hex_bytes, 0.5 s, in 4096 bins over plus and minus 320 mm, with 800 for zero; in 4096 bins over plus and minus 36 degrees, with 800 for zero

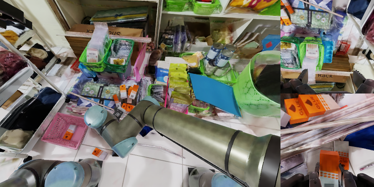R -132 668 166, 10 99 11, 84 -3 -54, 35. L -415 199 392, 3 84 55, -100 0 6, 87. Camera 750, -3 86 52, 100 3 0

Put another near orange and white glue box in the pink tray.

7FC7EB77B80080080099480080080080080080000F
